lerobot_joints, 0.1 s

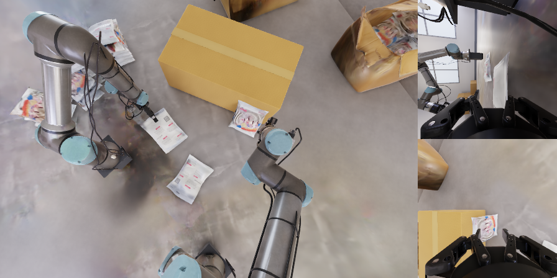R joints 100 -70 103 -143 -86 -100, 626 -114 342, 34 13 -93, -87 -34 -36, 60. L joints 109 -38 125 -116 -154 64, 315 377 91, -8 -97 -22, 1 21 -98, 59. Camera 307 -76 1165, 14 14 -98, 70 -71 0
{"right_j1.pos": 100.5, "right_j2.pos": -70.2, "right_j3.pos": 102.5, "right_j4.pos": -143.2, "right_j5.pos": -86.1, "right_j6.pos": -100.4, "right_grip.pos": 68, "left_j1.pos": 108.8, "left_j2.pos": -38.0, "left_j3.pos": 125.4, "left_j4.pos": -116.3, "left_j5.pos": -153.6, "left_j6.pos": 63.7, "left_grip.pos": 68}

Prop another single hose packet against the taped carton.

{"right_j1.pos": 100.5, "right_j2.pos": -70.2, "right_j3.pos": 102.5, "right_j4.pos": -143.2, "right_j5.pos": -86.1, "right_j6.pos": -100.4, "right_grip.pos": 68, "left_j1.pos": 108.4, "left_j2.pos": -38.5, "left_j3.pos": 125.8, "left_j4.pos": -117.2, "left_j5.pos": -153.8, "left_j6.pos": 63.0, "left_grip.pos": 68}
